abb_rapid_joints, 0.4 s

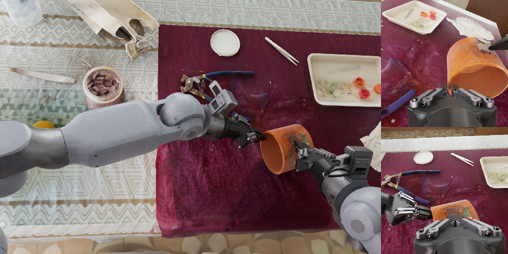R joints -151 18 107 132 102 -33 24, 408 -389 125, 68 1 -73, 2 -100 0, 0. L joints -7 -85 62 -72 -81 27 8, 452 -342 36, 2 -83 -56, -92 -24 31, 7. Camera 161 -6 886, 35 -15 -93, -4 -99 14
T_ROB_R: MoveAbsJ [-151.4,18.4,107.5,132.0,101.8,-33.0,23.9], vmax, fine, tool0;
T_ROB_R: g_MoveTo 0.0;
T_ROB_L: MoveAbsJ [-7.0,-85.3,62.0,-71.5,-81.2,27.4,8.4], vmax, fine, tool0;
T_ROB_L: g_MoveTo 7.2;

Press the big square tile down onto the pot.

T_ROB_R: MoveAbsJ [-151.3,18.6,107.7,132.0,102.2,-33.4,24.0], vmax, fine, tool0;
T_ROB_L: g_MoveTo 4.0;
